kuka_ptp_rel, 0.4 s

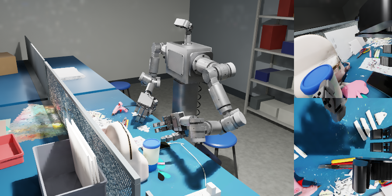R joints -83 90 -165 108 157 47 6, 317 -4 68, 6 -23 -97, -88 -47 6, 73, tips -59 -52 145, -80 -135 144, -57 -155 142, -5 -90 64. L joints -83 -47 -129 90 -112 -124 -11, 374 426 168, 94 2 -34, 2 -100 1, 129, tips -62 47 147, -95 192 126, -74 218 119, -11 105 32. Camera 904 1675 855, -32 -88 -34, -94 34 0

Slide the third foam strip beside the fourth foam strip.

R: PTP_REL {A1 -4.21, A2 0.89, A3 4.24, A4 -3.25, A5 0.75, A6 -5.43, A7 -5.03}
R: GRIP(74.7)
